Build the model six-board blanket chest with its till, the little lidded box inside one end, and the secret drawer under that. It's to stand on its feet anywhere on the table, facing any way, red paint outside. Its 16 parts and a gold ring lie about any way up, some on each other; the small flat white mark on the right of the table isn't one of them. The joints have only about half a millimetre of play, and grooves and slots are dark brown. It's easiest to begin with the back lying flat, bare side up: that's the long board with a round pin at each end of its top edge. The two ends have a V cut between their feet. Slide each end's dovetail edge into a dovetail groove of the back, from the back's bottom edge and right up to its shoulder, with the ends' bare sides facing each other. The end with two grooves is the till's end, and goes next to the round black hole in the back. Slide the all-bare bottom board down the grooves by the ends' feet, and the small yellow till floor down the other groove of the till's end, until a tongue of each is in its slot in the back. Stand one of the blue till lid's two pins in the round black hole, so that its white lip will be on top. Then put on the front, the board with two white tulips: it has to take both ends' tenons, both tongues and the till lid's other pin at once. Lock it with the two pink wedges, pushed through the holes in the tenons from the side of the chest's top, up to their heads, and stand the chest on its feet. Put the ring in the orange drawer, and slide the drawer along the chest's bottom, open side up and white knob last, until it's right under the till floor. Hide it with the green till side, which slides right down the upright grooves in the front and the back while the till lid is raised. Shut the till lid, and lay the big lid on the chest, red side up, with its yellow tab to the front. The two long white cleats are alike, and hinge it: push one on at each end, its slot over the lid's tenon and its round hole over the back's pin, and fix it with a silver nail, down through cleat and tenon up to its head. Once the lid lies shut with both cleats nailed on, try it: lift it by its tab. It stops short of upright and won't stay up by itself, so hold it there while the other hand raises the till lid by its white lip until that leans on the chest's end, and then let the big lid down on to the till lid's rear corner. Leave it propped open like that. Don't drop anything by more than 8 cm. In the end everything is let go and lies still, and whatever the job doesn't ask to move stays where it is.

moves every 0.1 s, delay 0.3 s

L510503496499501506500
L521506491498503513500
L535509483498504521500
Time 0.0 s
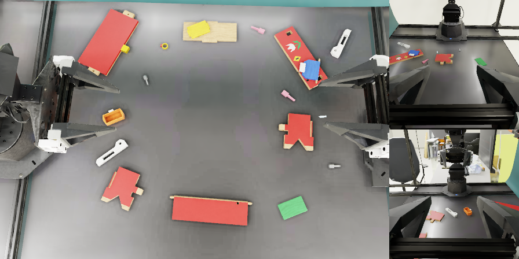C576 R549624290401489502502503600061 L467634291599512495496496400061

L544510476497506526500
L548517471498506529500
L547521468499506530500
L543527466500505531500
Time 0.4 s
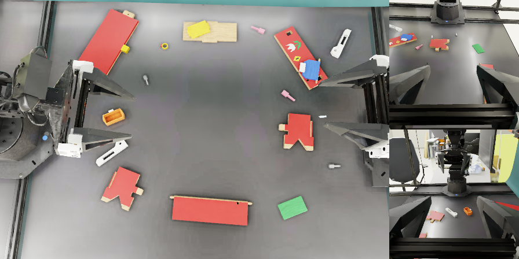C576 R549624290401489502502503600061 L475639288594532492494493400061

L540530466501505531500
L535534464503504531500
L530538464503504531500
L524540463504504530500
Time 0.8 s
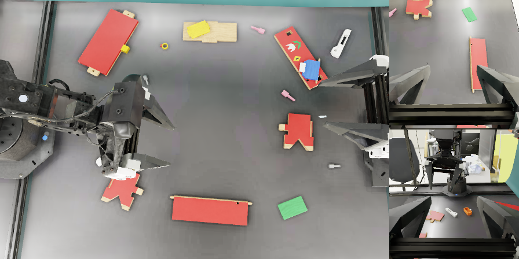C576 R549624290401489502502503600061 L491650277573567487492489401061

L520542463505503529500
L514543464507502528500
L509543465508503528500
L503537470507503524500
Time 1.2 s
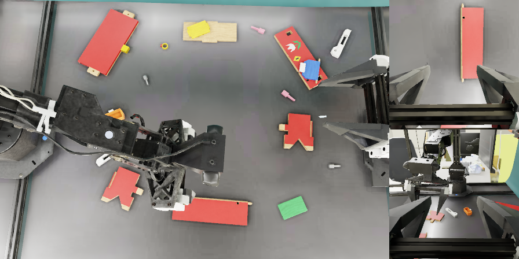C576 R549624290401489502502503600061 L500668266539591489492491401061

L500531475506502519500
L501518485503501509500
L502510491
L504498495
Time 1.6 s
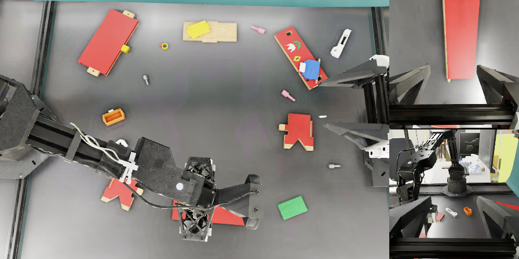C576 R549624290401489502502503600061 L502688255504600498492498400061

L505491497
L503488497
L503486496
L503486497
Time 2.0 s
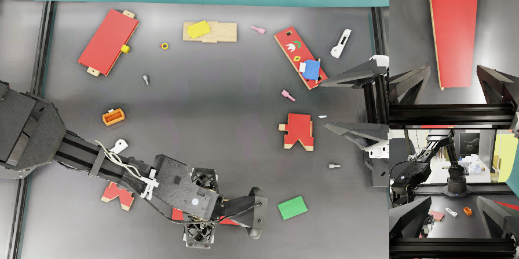C576 R549624290401489502502503600061 L501695253497600500491500400061

L503486497
L502487497
L502488498
L502489498
L502492499
L501495500
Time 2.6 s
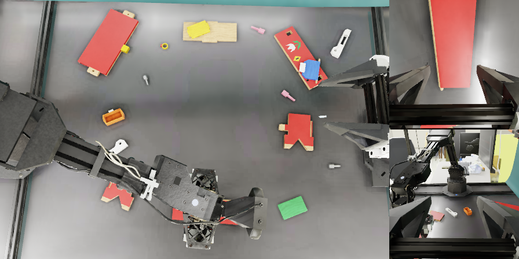C576 R549624290401489502502503600061 L501695252497600500491500400061

hold
hold
hold
hold
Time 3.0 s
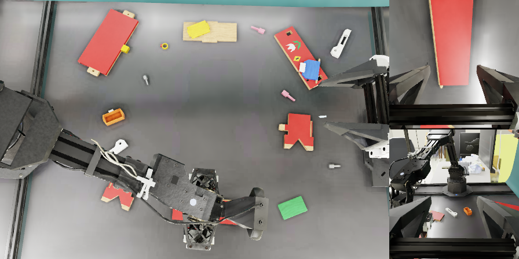C576 R549624290401489502502503600061 L502693252499600499491499400061

L501504500
L501509501
L501512501501499501500
L499515502
L499516502
L498518502
L498521502
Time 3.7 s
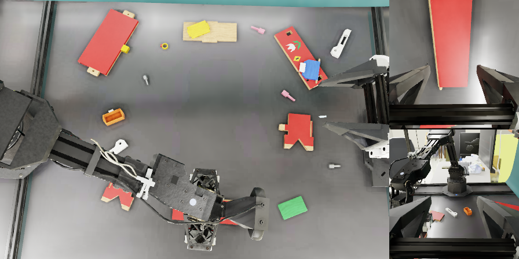C576 R549624290401489502502503600061 L503692252501600499492499400061

L497521502
L496520503501500503500
L495518503501500503500
L495517503501500503500
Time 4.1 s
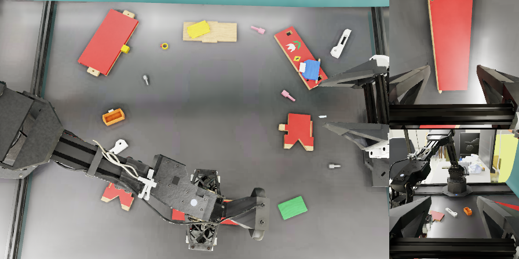C576 R549624290401489502502503600061 L504694252502600499492499400061

L495515503502500504500
L495515504502500504500
L495515503502500504500
L497510502
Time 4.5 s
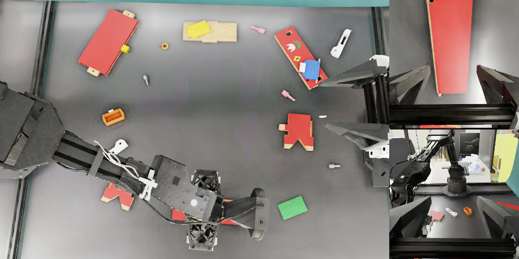C576 R549624290401489502502503600061 L504695251502600498492499400061

L497507502
L498503501
L499502501
hold
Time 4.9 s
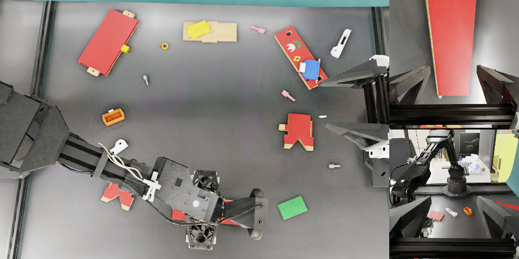C576 R549624290401489502502503600061 L503698252500600500492500400061

hold
hold
hold
L500502501
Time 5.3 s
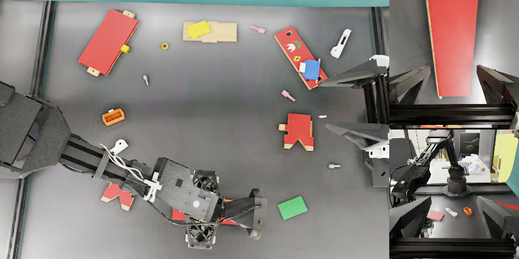C576 R549624290401489502502503600061 L502699252499600500492500400061

L500505501499500499500
L501508501
L501509501
L500509501
L499509501
L499506501
L500503501
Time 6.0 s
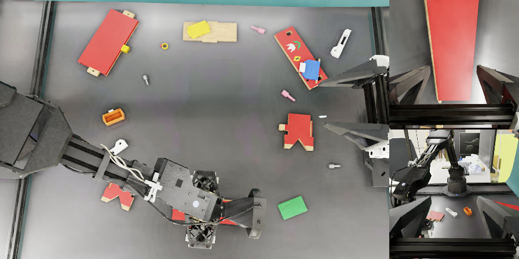C576 R549624289401489502502503600061 L503701252500600500492500400061

L500502501
hold
hold
hold
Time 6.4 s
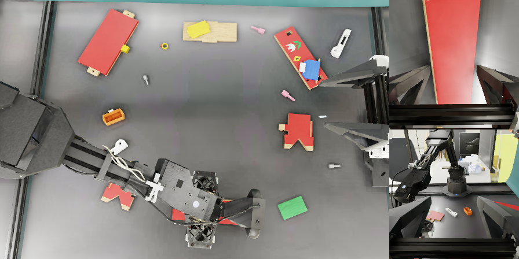C576 R549624289401489502502503600061 L503703252500600500492500400061

L500501501500500500460
L500501500500501500460
L500501501500501500460
L500501501500500500460
L500500500500500500460
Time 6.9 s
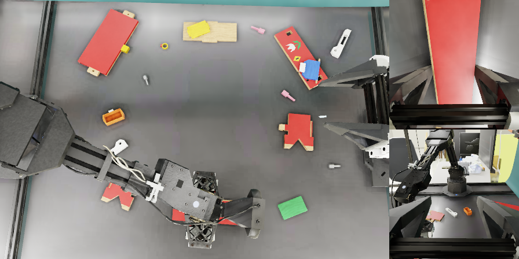C576 R549624289401489502502503600061 L503703252500600500492500400053

L500500500
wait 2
L498489501499500502490
L497479503498500504490
L492465508492502509490
L490452514487502512490
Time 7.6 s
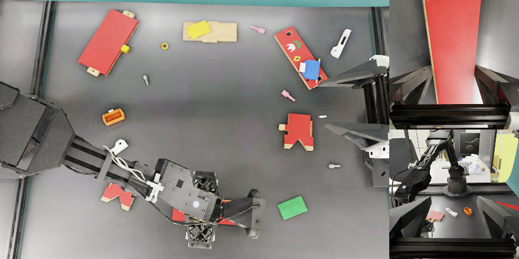C576 R549624289401489502502503600061 L502703252499600500492500400053

R489507491504497491500 L485442519475507516490
R478514482508493482500 L481437521464512519490
R467524471516490469500 L484452519454514515490
R462531466522488461500 L489465517448513509490
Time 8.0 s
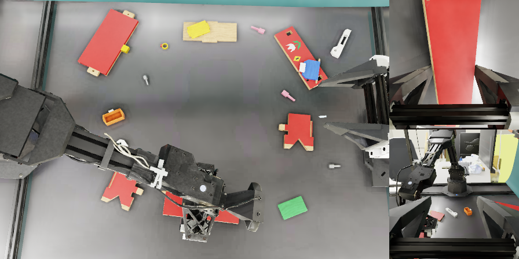C576 R549624289400490502501502600061 L497696255482598490487488402053

R465534468528489458500 L497481517446509499490
R469534474533491458500 L502491518445505494490
R476528483537496460500 L509493524446497487490
R480522489539499462500 L514490528447492482490
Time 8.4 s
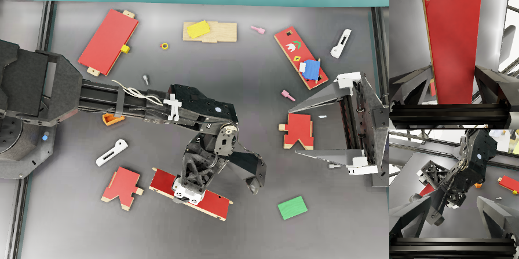C576 R538635279405530491486484598061 L492682263462575447476436427053

R482514497542502467500 L518486536451485476490
R482509503544504470500 L519484542455481472490
R480506509546505474500 L518485544464479473490
R478504513547505477500 L516487543470479476490
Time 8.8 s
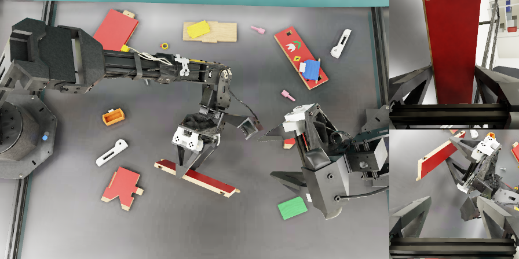C576 R530647272433574510463456582061 L496681272473534410461410478053

R478502511547506480500 L511489531479483482490
R479499508546507482500 L507491522486487487490
R482496499546509484500 L504493511492493493490
R485494493545510487500 L501494505495497497490
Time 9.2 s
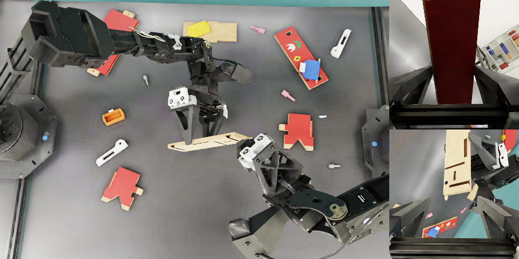C576 R522653274462574555445434551061 L502678286502498400436423500053

R486502494542511491500 L500495502497499498490
R485511497538510495500 L499496501
R483519512524507498500 L499496501
R482521524512504501500 L499496501
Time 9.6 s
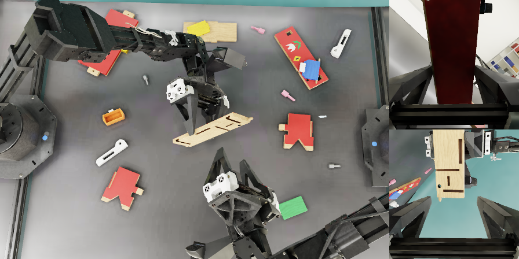C576 R516658274482539590431429516061 L504677290510490401430428501053

R484518533504503504500 L499496501
R486516536501503504500 L500497501
R491507531501502504500
R496499527501502503500
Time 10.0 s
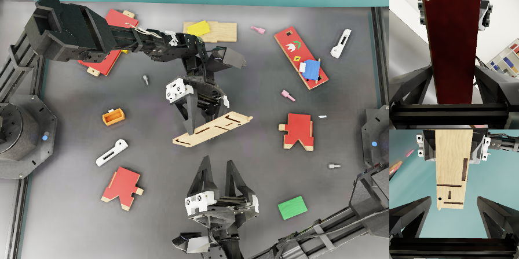C576 R511668275488514598427432500061 L503677290510489401430429501053

R499492518501502503500
R501489511501502503500
R502487506501501504500
R502488504501501503500
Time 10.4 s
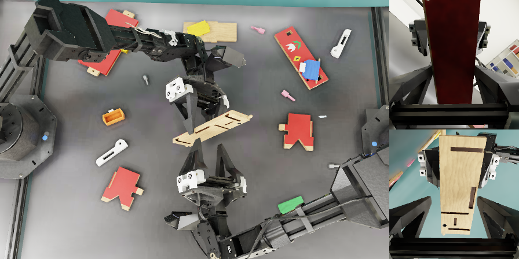C576 R506676285489514598427431502061 L503676290510488401430429502053

R502487504501501503500
R502486504501501503500
R501487504501501504500
R501488502500501503500
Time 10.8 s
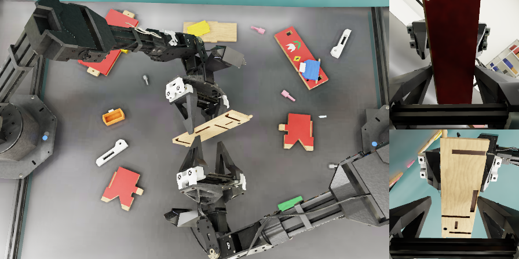C576 R506676286489514598427431502061 L503676290510488401430429502053

R501492503
R500494501
R500498501
hold
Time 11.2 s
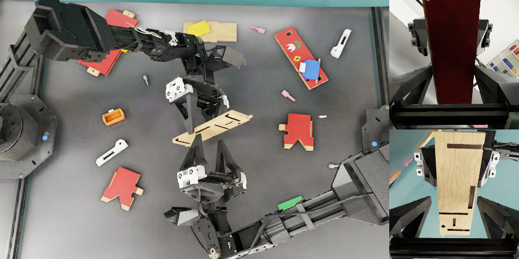C576 R507674287490512599429430501061 L503676290510488401430429502053

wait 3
R500499503499499501500
R501499505499498501500
R501499505499499502500
R500500506
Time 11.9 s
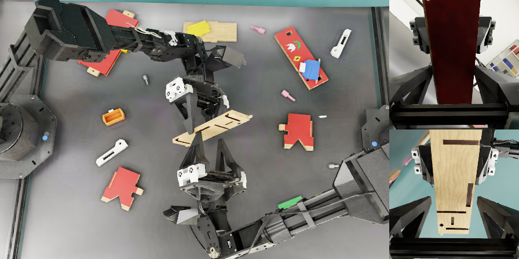C576 R507673287490513599429429502061 L503676290510488401430429502053

R499501507
R499502507
R499502507
R499502507
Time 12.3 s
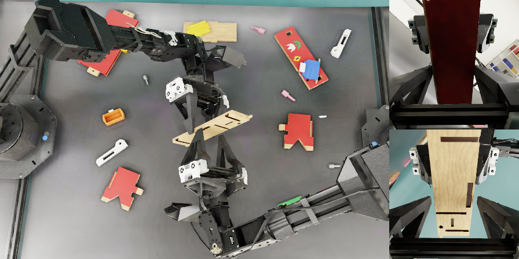C576 R507672289489513598430428502061 L503676290510488401430429502053

R499502505
R499502503
hold
hold
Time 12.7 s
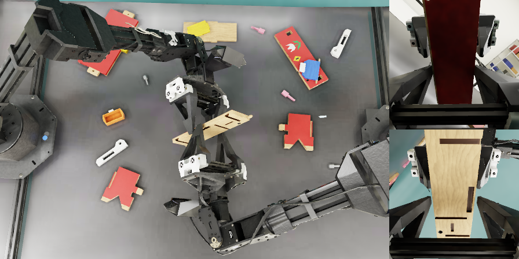C576 R507673292489513598430428502061 L503676290510488401430429502053

hold
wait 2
R500501500499499500460
R500500499500499500460
R500500500500500500460
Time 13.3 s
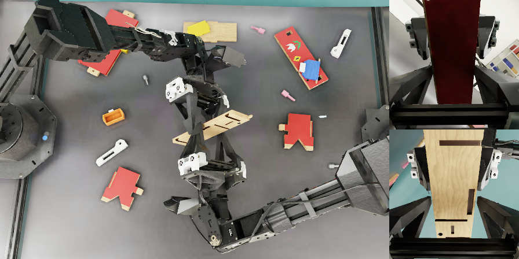C576 R507673292489513598430428502061 L503676290510488401430429502053

R500500499500500500460
R500500499500500500460
hold
hold
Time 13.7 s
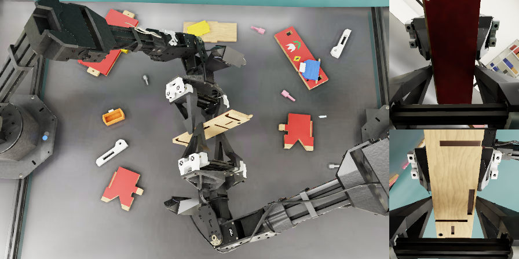C576 R507673292488514598430428502053 L503676290510488401430429502053

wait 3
L500501500500500500514
L500501500500500500508
L500501499500501500507
hold
hold
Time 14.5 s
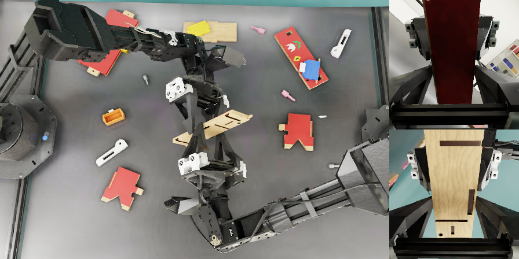C576 R507673292488514598430428502053 L503676290510488401430429502056

hold
hold
hold
hold
L498502512
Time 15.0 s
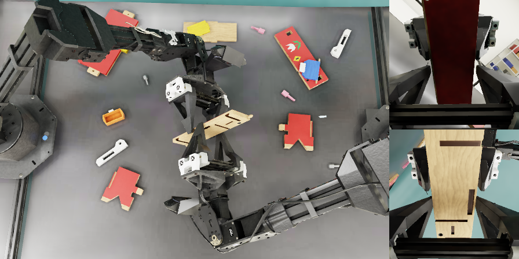C576 R507673292488514598430428502053 L503676291510488401429429502060

L496504526
L480501527
L466497526500497502500
R503504506494505506490 L449489513
R506507511488510512490 L439480504
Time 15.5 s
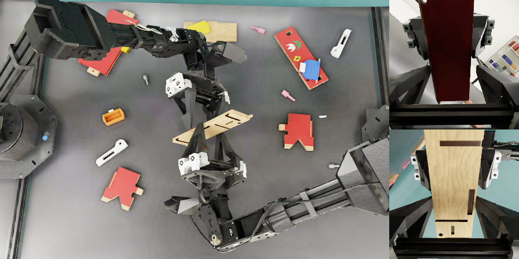C576 R507673293489514598430428502053 L502675294508488401429430503060

R509511518480518522490 L430479497
R511513524475525529490 L426480493
R511513521473530532490 L433487493
R510513517473532532490 L441493492499501501500
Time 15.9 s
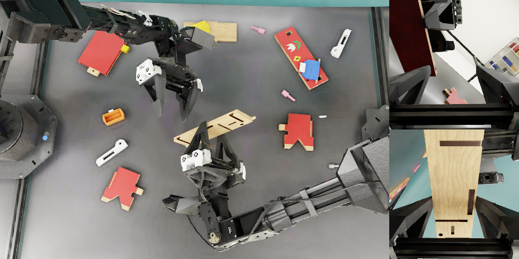C576 R509675294494522597438423513053 L485671299510488401429430501060

R508511509474533532490 L457498493
R505509505475535532490 L469499495
R501506500476536532490 L482501497
R497503497477537531490 L490501498
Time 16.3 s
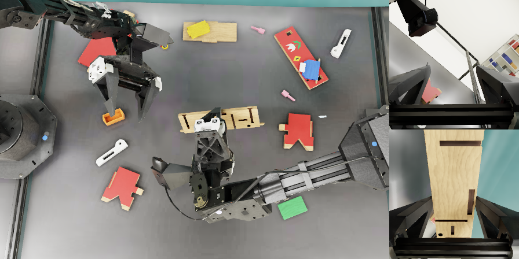C576 R513681300513552584483417553053 L464666297510489401428431501060

R493505494478539529490 L494501499
R490506493478540528490 L496502498
R486509491478541526490 L496502499
R482508491478541526490 L496502499
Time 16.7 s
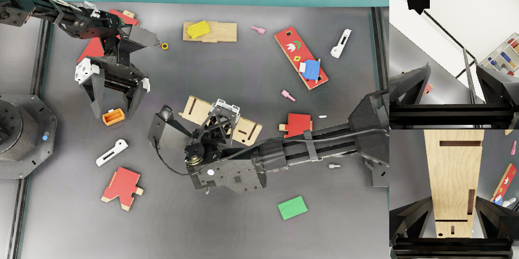C576 R514684299521579558542439568053 L459666296509489401428431501060

R479516491479542523490 L497501500
R477521492479543522490
R480525494482538517490
R484527497485533512490
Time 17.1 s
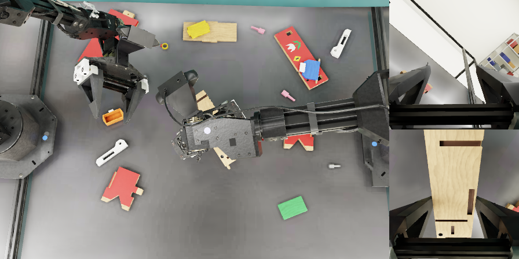C576 R510688296515595526586475544053 L458666296509489401428430501060

R491527499490520506490
R497529500495509502490
R501524500498503499490
R503516501
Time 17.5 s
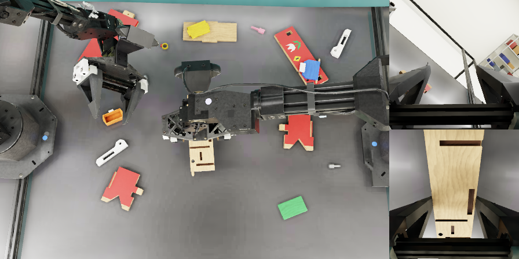C576 R502693294500600504600500503053 L458666296509488401429430502060

R502512500
R503511501
R503512501
R502510500
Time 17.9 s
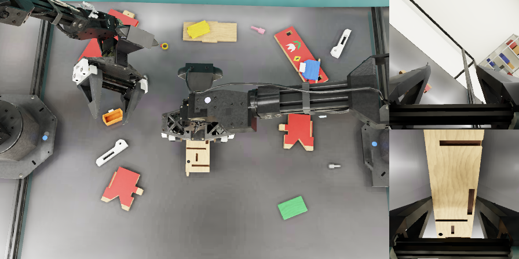C576 R501697294498600502600502498053 L458666296509488401429430502060

R502508500
R501505500
R502503501
hold
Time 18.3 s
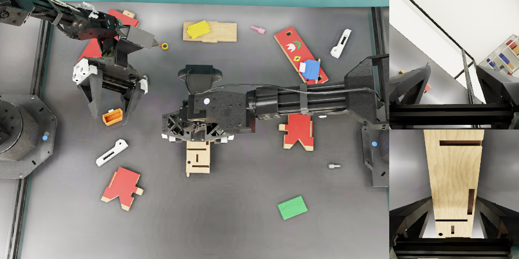C576 R502699294499600501600501498053 L458666296509488401429430502060

hold
hold
hold
hold
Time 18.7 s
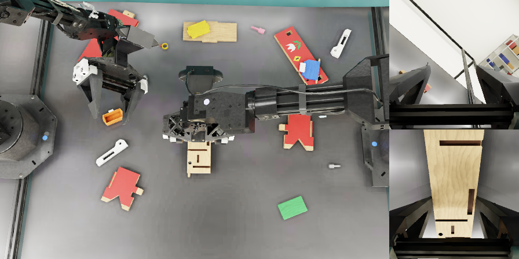C576 R502700294500600501600500498053 L458666296509488401429430502060

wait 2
R500502501
R501506501499500500490
R501507502
R501508502
R501508501
R501505500
R500503500
hold
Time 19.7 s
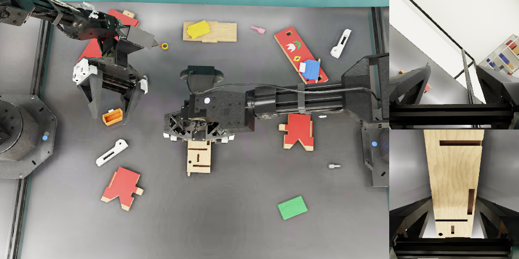C576 R502702294499600500600501496053 L458666296509488401429430502060

hold
hold
hold
hold
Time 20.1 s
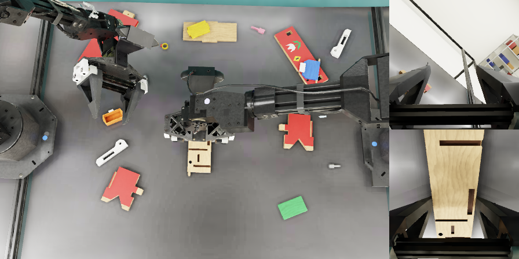C576 R502703295499600500600501496053 L458666296509488401429430502060

hold
hold
R500499500500500500514
R500499500500500500508
R499499499500500500507
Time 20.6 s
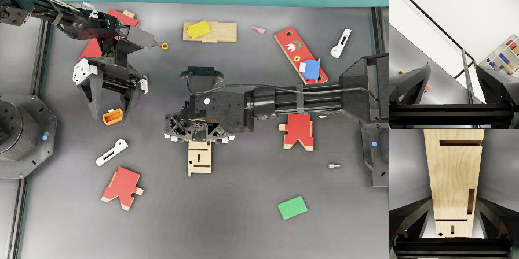C576 R502703294500600500600500497053 L458666296509488401429430502060

hold
hold
hold
hold
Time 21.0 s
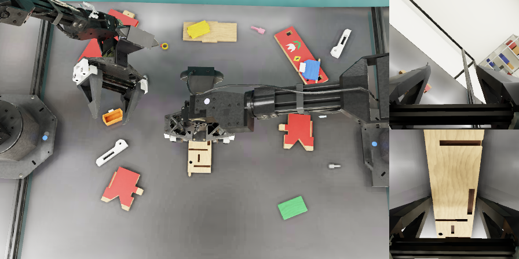C576 R502703294500600500600500497059 L458666296509488401429430502060

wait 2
R500494500
R501488500
R500482500
R499477501
R494472499504496504500
R491469498507491506500
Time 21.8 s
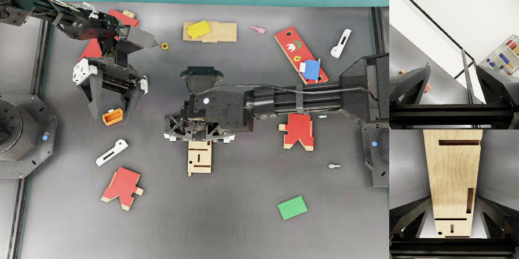C576 R503702294501600500600499497060 L458666296509488401429430502060

R484468492513483509500
R478468486517478511500
R469471476522469515500
R462472469526462517500
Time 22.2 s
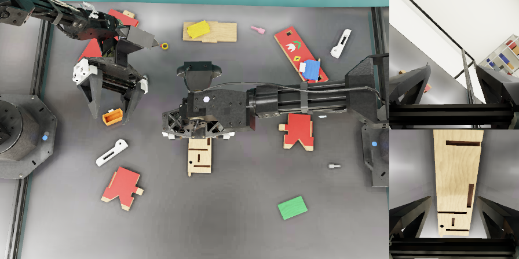C576 R502697296499600506600501503060 L458666296509488401429430502060

R459476458527458519474
R460480449526456518474
R465489441524456517485
R471496435523456515500
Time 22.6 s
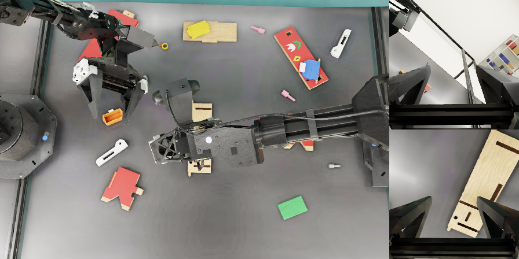C576 R491690289478593528591509541055 L458666296509488401429430502060

R480511440518463511500
R488522447513469507500
R491523470507482503500
R491519489503492501500
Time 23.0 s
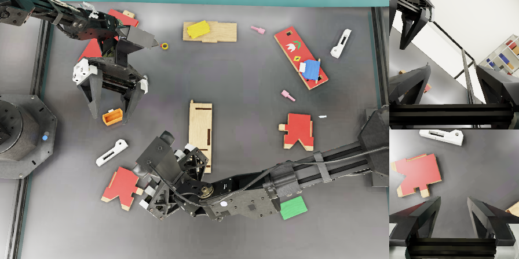C576 R478686269444576532556506583035 L458666296509488401429430502060

R494511499
R495502500
R497499501
R498498501
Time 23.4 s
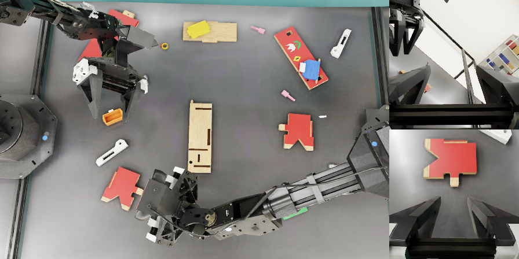C576 R475694259435572526536500593035 L458666296509488401429430502060

R498498501
R499498501
R499498500
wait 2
R496502502
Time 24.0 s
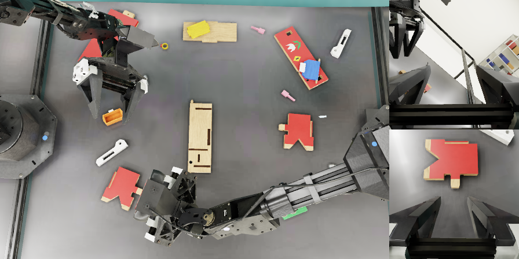C576 R474694259435571525536500593035 L458666296509488401429430502060

R493504503
R491506504
R493507504
R495505502
R495504501
